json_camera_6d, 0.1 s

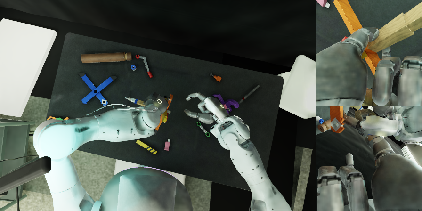R 124 0 1033, -89 -5 46, -19 94 -27, 39, tips -52 -72 200, -49 -120 200, -27 -79 96, -7 -82 91, 12 -87 82. L -6 17 1134, -19 13 97, 34 -92 19, 14, tips -46 84 191, -50 113 194, -26 78 96, -7 82 92, 11 86 82. Camera 1287, 0 -4 -100
{"right": {"position": [0.124, 0.000, 1.033], "rotation": [0.420, 0.325, 0.847, -0.192, 0.944, -0.267], "gripper": 0.039, "thumb": [-0.052, -0.072, 0.200], "index": [-0.049, -0.120, 0.200], "middle": [-0.027, -0.079, 0.096], "ring": [-0.007, -0.082, 0.091], "little": [0.012, -0.087, 0.082]}, "left": {"position": [-0.006, 0.017, 1.134], "rotation": [-0.920, -0.371, -0.130, 0.343, -0.919, 0.193], "gripper": 0.014, "thumb": [-0.046, 0.084, 0.191], "index": [-0.050, 0.113, 0.194], "middle": [-0.026, 0.078, 0.096], "ring": [-0.007, 0.082, 0.092], "little": [0.011, 0.086, 0.082]}}

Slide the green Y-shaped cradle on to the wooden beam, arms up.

{"right": {"position": [0.128, 0.002, 1.045], "rotation": [0.397, 0.386, 0.833, -0.211, 0.921, -0.327], "gripper": 0.042, "thumb": [-0.052, -0.072, 0.200], "index": [-0.048, -0.119, 0.200], "middle": [-0.027, -0.079, 0.096], "ring": [-0.007, -0.082, 0.091], "little": [0.012, -0.087, 0.082]}, "left": {"position": [0.001, 0.016, 1.143], "rotation": [-0.914, -0.377, -0.147, 0.360, -0.924, 0.133], "gripper": 0.000, "thumb": [-0.046, 0.084, 0.191], "index": [-0.050, 0.112, 0.194], "middle": [-0.026, 0.078, 0.097], "ring": [-0.007, 0.082, 0.092], "little": [0.011, 0.086, 0.082]}}
